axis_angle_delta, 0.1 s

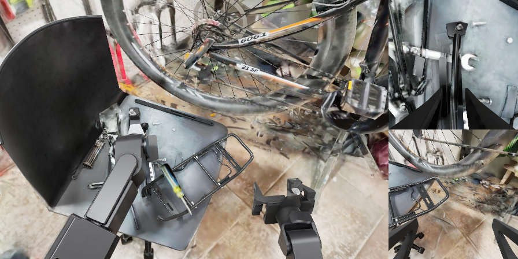R 444 -227 91, 93 1 -37, 1 -100 2, 99. L 588 111 45, 44 -7 -90, 1 -100 9, 30. Camera 156 42 826, 53 -9 -84, -8 -100 5

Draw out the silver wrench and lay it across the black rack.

right gripper: 9.9
left position: -0.2 0.2 -0.2; rotation: -0.08 0.66 0.75 0.2
